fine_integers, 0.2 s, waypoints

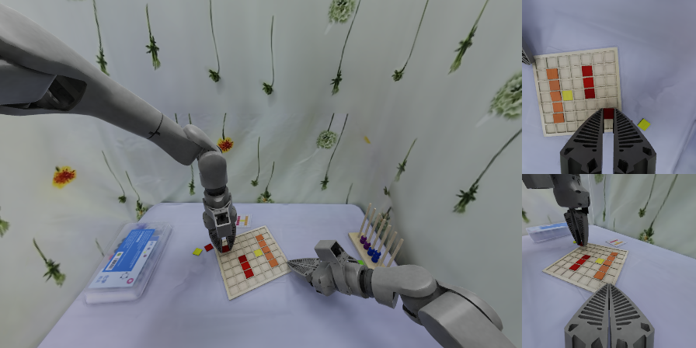R 273 -69 21, 57 60 -57, 73 -69 0, 0. L 328 152 40, 1 0 -100, -33 94 -1, 22. Base. Camera -120 25 590, 87 0 -50, 0 -100 -1
27256,-6922,2064,-22902,-9908,-12097,0,32780,15222,4027,-5258,30918,-79,2191,0,0,0

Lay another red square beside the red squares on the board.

27270,-7117,1872,-23005,-9850,-12011,0,33247,11380,3420,-6277,30702,-117,1973,-16,15,0
